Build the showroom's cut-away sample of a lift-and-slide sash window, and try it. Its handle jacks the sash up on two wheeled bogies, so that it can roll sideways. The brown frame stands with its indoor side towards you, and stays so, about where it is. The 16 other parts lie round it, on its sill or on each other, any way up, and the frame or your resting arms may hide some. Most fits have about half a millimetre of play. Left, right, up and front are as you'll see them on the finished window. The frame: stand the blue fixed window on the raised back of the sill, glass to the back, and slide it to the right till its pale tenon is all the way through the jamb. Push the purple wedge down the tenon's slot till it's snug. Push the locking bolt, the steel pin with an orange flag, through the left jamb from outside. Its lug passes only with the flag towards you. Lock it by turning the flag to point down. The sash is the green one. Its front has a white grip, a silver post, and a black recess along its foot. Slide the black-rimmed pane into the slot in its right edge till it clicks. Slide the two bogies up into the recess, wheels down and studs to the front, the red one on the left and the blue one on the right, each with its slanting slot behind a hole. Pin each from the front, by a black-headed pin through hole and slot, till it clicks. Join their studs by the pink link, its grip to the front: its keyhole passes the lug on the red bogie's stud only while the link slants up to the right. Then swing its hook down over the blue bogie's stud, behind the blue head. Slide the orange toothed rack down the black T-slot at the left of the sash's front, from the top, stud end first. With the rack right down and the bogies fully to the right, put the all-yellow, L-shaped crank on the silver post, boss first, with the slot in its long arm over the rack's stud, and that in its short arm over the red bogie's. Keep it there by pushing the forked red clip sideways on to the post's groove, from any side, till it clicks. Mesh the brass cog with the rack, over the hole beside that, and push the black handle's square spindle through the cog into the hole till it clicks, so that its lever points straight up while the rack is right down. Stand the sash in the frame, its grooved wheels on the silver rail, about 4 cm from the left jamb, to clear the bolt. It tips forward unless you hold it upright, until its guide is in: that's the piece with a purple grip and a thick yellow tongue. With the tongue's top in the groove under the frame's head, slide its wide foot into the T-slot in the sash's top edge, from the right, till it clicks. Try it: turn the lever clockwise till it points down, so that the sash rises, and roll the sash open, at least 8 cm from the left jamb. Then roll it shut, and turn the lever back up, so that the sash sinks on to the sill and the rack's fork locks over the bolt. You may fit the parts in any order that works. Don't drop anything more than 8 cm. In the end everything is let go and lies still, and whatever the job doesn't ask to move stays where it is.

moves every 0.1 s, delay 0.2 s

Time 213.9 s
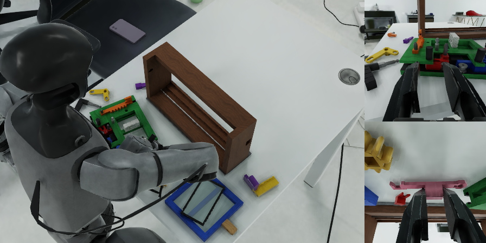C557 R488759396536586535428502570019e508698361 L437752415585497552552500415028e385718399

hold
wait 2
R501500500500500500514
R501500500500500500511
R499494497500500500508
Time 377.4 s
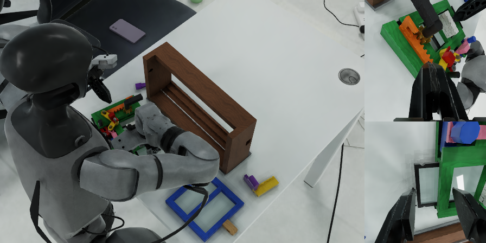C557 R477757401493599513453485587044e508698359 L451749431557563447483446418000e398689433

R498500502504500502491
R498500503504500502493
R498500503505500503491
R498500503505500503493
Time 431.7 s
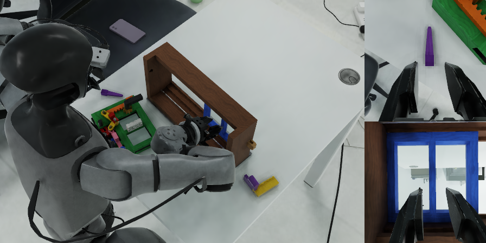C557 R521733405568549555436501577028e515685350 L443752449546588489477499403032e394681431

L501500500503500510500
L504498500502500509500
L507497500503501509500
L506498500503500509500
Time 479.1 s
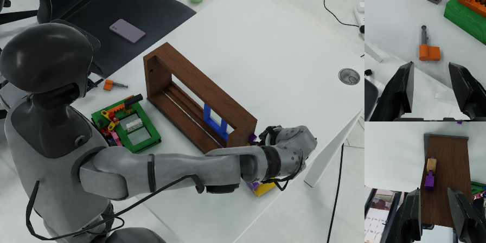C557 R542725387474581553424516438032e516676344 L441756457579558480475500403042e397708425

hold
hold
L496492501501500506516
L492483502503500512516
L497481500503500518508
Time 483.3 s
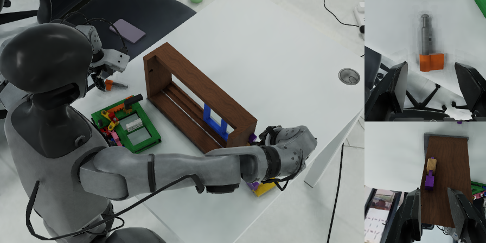C557 R542725387474581553424516438032e516676344 L446758456519598495475500403057e404698433

L499506498
L499505498
L499504498
L499503499500501501460
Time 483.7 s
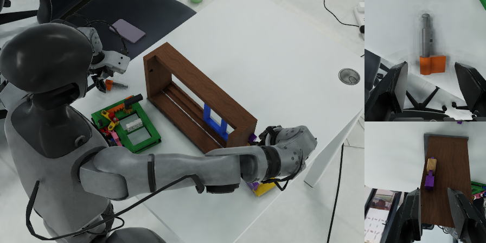C557 R542725387474581553424516438032e516676344 L446760456519598496475500403057e404699433

L499503499499501501460
L499502498499501501460
L500502498499500500469
L500502498500500500469
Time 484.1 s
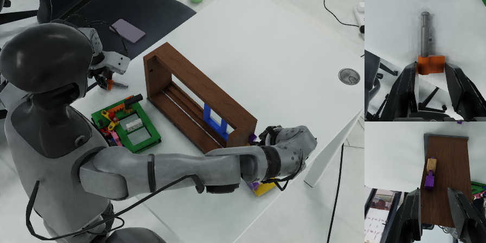C557 R542725387474581553424516438032e516676344 L446760456518598495475500403032e404699433

L500502498500500500469
L500501498
L499501498
L499501498
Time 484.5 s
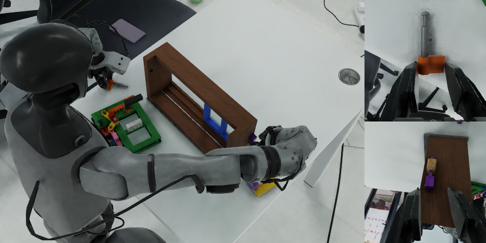C557 R542725387474581553424516438032e516676344 L446760456519598496475501403032e404699433

hold
hold
R499489499 L499490499
R498478499500500501500 L499479499
R495475499499502505500 L493469505499502500490
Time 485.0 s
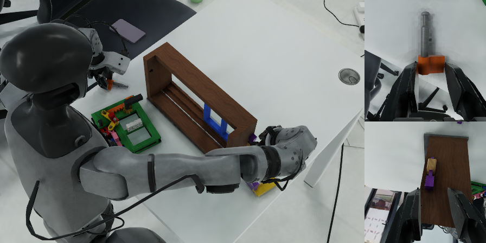C557 R542725387474581553423517438032e516675344 L446760456519598496475501403032e404698433

R492480498497504509500 L487464512500503499490
R493486499498504509500 L488470512501503499490
R493489501499504508500 L493468511500506499490
R493490502499504508500 L497463513498510499490
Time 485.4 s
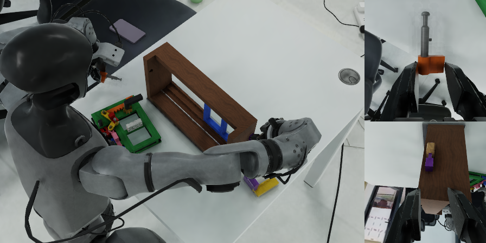C557 R541717387471580553421512440032e515670343 L442752458516599494474499404032e401693434

R492488504499504508500 L494460516498511500490
R491489504499505509500 L496461515498513501490
R490489504499505509500 L501460514497515501490
R491492503499504508500 L503469512498513501490
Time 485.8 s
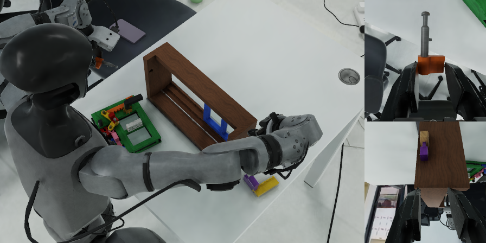C557 R539713388467577554417504444032e515668343 L441740461516598489462495407032e401687435

R489492504499504509500 L508473510497514502490
R487491505499506511500 L514473508496517502490
R483489507499508515500 L524478505495519503490
R480489508498509517500 L525491499493518505490
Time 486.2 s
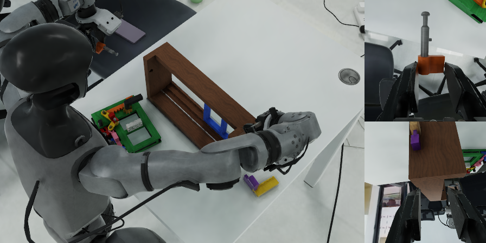C557 R536710389463574555414495449032e514665342 L445728465513598483445493417032e408683437

R485493507498506512500 L514500499495511504490
R486494507498505511500 L513507499498505502490
R485495507499506512500 L519514497499503500490
R482493509499506513500 L530515494499504499490
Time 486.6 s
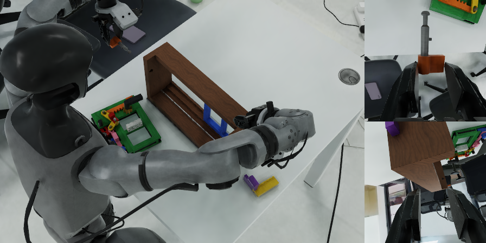C557 R531707392457569558412482456032e514663341 L454724464505597475429486431032e422676438

R478493511499507516500 L523506494
R476493513498509519500 L517497494
R473493514498510521500 L512494493
R472492515498510521500 L512494493
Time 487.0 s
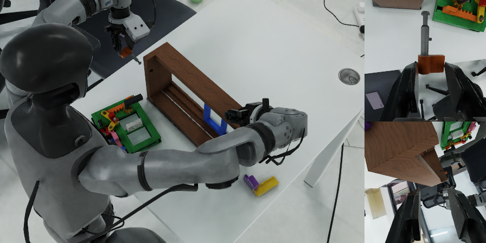C557 R526705394451562561413466465032e513661341 L461731460502596472426483435032e429679437

R473493514499509519500 L509494497e503488499
R474494514499509518500 L507493499e504488498
R476495514499508517500 L504494501
R476495514499507516500 L502496501
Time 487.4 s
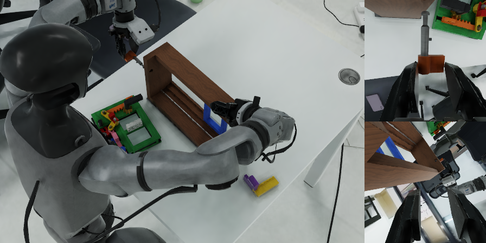C557 R518704399446552567419445478032e513661340 L464730457503596472426483435032e429677437

R477497514500507516500 L503494503
R476498513500507516500 L503493504
R476499513499507517500 L503493504
R475498513499507517500 L503493504
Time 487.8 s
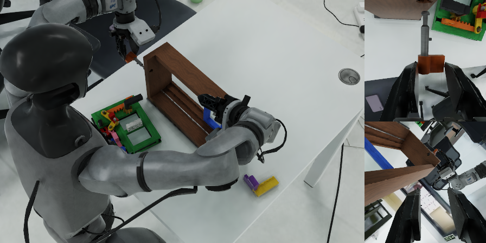C557 R511704403445543572429431487032e513661340 L464731456502596472426482435032e429676437

R475500514499507517500 L502495504
R475500514500507517500e503511499 L501497503
R476501515500508517500e504512500 L501498501
R475499516500507516500
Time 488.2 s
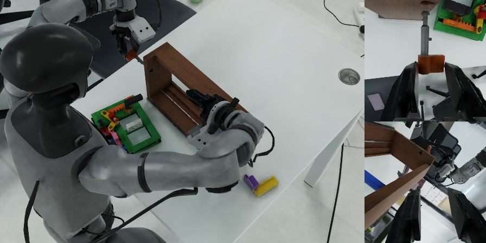C557 R504705407445534577442419495032e513663339 L465729457504596473427484434032e430676437

R475499518501508517500
R474503517500508518500 Le504495499
R473507518500509519500 Le504494499
R472508519500510520500
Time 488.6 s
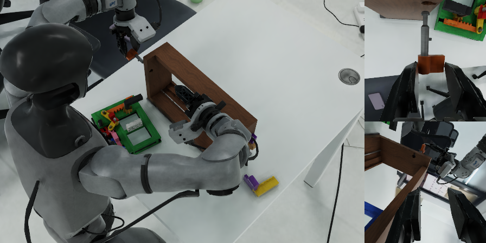C557 R497708412448525582459409502032e515667341 L465729457504596473427485434032e430675437

R473512520499510520500 L498502501
R476512519499510518500
R482508515500507513500e500523511
R487507512501505509500e499521508
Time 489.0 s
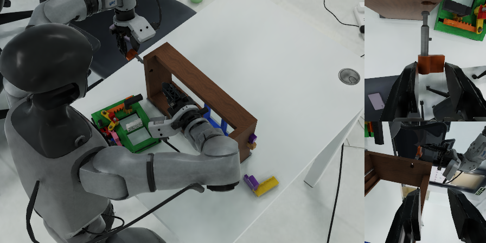C557 R489714419454515588481402507032e516674345 L465729457504596473427485434032e430674437

R489507510502502506500
R490507510502501504500
R493505508502501503500
R493503506502501503500
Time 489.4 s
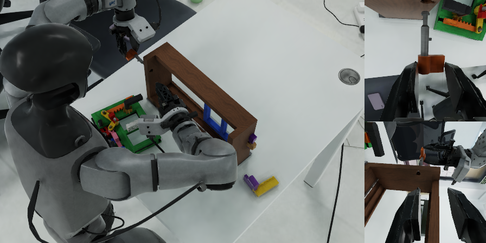C557 R485720423459512590492401510032e516682349 L465729457504596473427484434032e430674437

R493501505502500503500
R493500504502500503500
R493499503502500503500
R493499503502500503500 Le504495498
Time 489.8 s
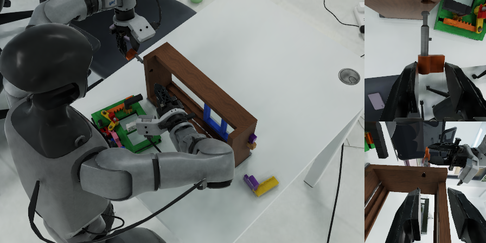C557 R484723424460511591493401509032e515685352 L465729457504596473427484434032e430674437

R493498503502499503500 Le504495498
R493499503502499503500
R494498502501499503500 L498502500
R494496501501499503500
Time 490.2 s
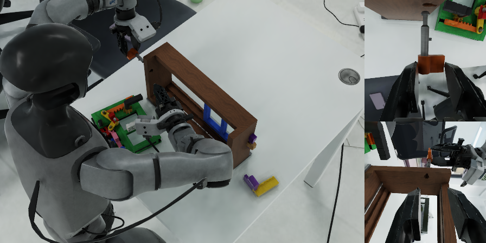C557 R484725425461511591494401509032e514687353 L465729457504596474426485434032e431673436

R494494501502499503500
R494494501502499502500
R494494501502499502500
R494494500
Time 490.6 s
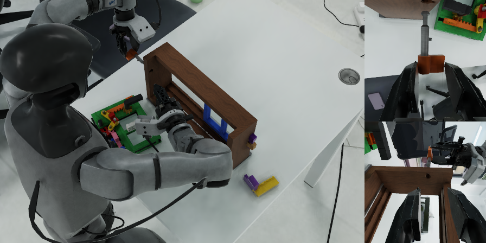C557 R484725426461510592495401509032e514687353 L465729457504596473427484434032e431673436

R494496500
R496498500
R498499500
hold
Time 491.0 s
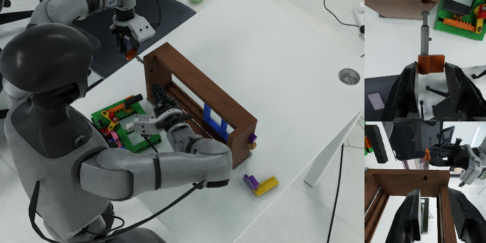C557 R483724426461509592496400508032e514688353 L465729457504596473427484434032e431672436

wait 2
L502501498501501501490
L503501496502501501490
L502501497
hold
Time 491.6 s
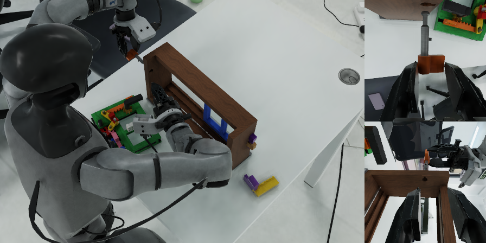C557 R482724426461508592497400508032e514688353 L466729457503596474426485434032e431672436

L498501502
L498500502
L498500502
hold
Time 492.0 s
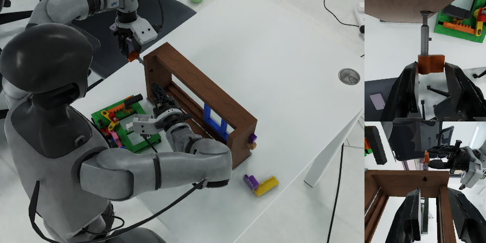C557 R482724426461508592497400508032e514688353 L466729456503597474426485435032e432671436

hold
hold
L502500498
L504500496
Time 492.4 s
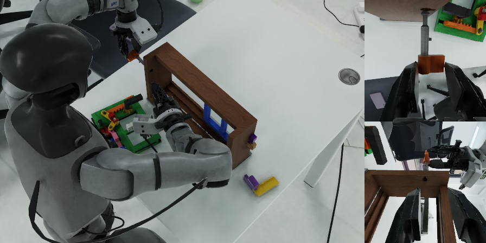C557 R482724426461508592497400508032e514688353 L466729456503597475426485434032e431671436

L505500493
L504500495
L503500496
L504500496
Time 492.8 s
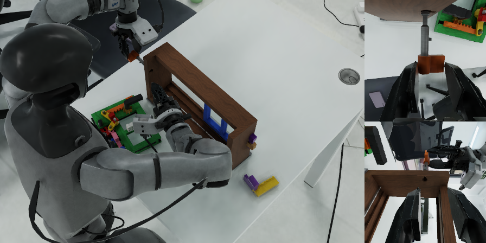C557 R482724426461508592497400508032e514688353 L466729456502597475427485433032e431671436

L504500496
L504501496
L504500496
L503500497
L503500497
L503500497
L502500497
L502500497
L502500498
L502500498
L502500498
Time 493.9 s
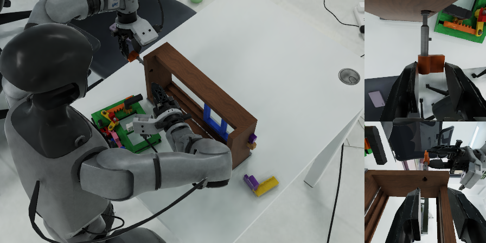C557 R482724426461508592497400508032e514688353 L466729456502597476427485433032e431671436

L502500498
L502500497
L502500498
L500500500499501498490
L498500502498501498490
L498500503498501498490
L498499503
L498499503
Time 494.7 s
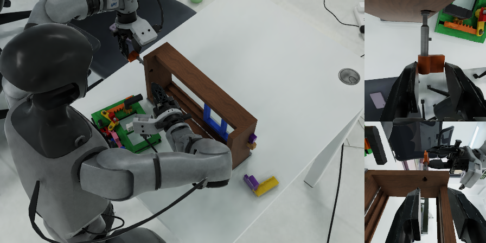C557 R482724426461508592497400508032e514688353 L466729456504597475426486434032e431671436

L501499499
L503499497
L504499495
L503499496
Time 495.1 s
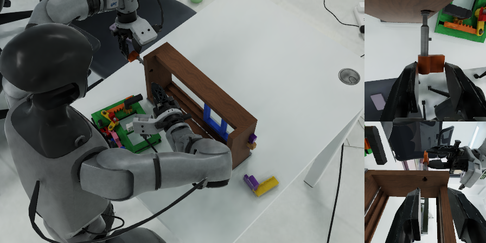C557 R482724426461508592497400508032e514688353 L466729456504597474426485434032e431672436

L504499497
L504499497
L504499497
L504499497
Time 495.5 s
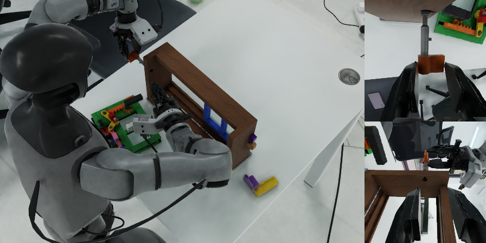C557 R482724426461508592497400508032e514688353 L466729456504597475427485433032e431671436

L504499497
L504499497
L504499497
L504499497
L504499497
L504499497
L504499497
L504499497
L504499497
L504499497
L504499497
L501499500
L498499503
L498499503
L498500503
L498502502
L500502499
L502501497
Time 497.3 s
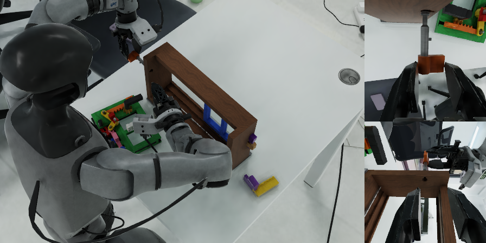C557 R482724426461508592497400508032e514688353 L466729456504597474426486435032e431672436

L503501495
L503501496
L504500496
L504499497
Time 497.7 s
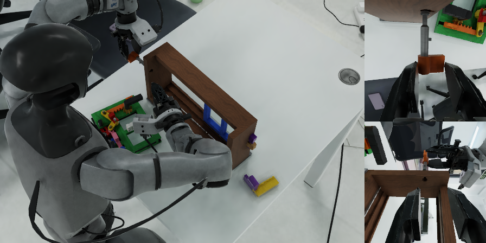C557 R482724426461508592497400508032e514688353 L466730456504597474427485433032e431671436

L504499497
L504499497
L504499497
L504499497
L504499497
L504499497
L504499497
L504499497
L504499497
L504499497
L504499497
L504499497
L504499497
L501497501501502500490
L499496503502503501490
L498496504502503502490
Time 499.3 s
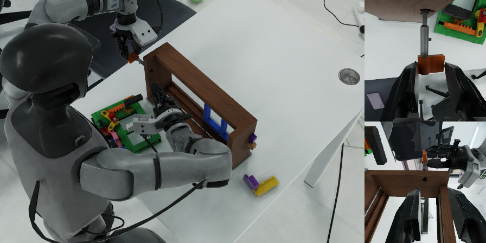C557 R482724426461508592497400508032e514688353 L466730455503597475428485433031e431671436

L498495504
L498494504
L500496501
L500497501
